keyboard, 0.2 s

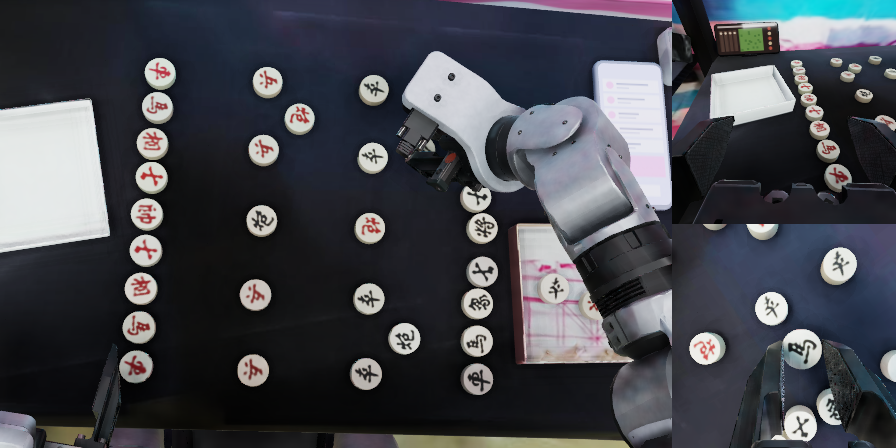R 150 666 202, -42 87 25, 55 2 84, 25. L -138 609 27, 15 29 94, 99 1 -16, 82. Camera 701, 11 97 20, 99 -11 0

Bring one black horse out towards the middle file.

R> a3 f8 s1 q2 x6
